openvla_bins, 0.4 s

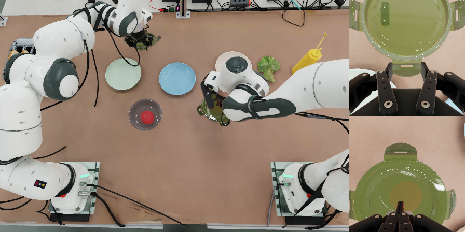R 218 -59 1015, 3 31 95, -26 -91 31, 0. L -179 -371 1146, 2 31 95, 100 -7 1, 53. Camera 1041, -3 -32 -95

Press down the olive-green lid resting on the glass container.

128 128 128 128 128 128 0 127 117 96 128 128 128 38
